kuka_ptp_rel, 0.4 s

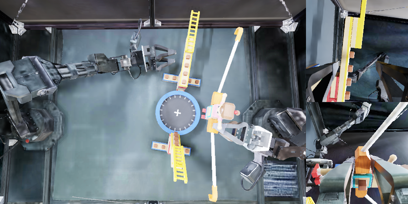R joints 34 -49 61 -104 50 18, -6 -164 324, 24 97 2, -3 -2 100, 21. L joints 35 32 22 29 -57 -113, 249 -73 129, 18 -98 -1, 11 1 99, 61. Camera 0 -7 853, 11 1 -99, 0 -100 -1

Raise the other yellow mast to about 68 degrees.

R: GRIP(0.0)
L: PTP_REL {A1 0.45, A2 6.27, A3 -10.25, A4 0.10, A5 3.69, A6 1.93}
L: GRIP(61.3)
